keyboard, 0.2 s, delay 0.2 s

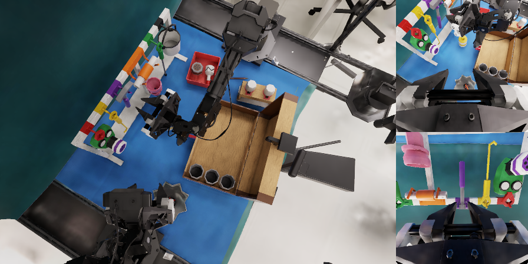R -172 672 263, -85 27 46, -48 1 -88, 27. L -128 609 12, 0 71 71, 100 -1 2, 59. Camera 891, 0 97 25, 100 0 0

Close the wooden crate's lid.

R> d30 r38 s12 k2 q2 j4
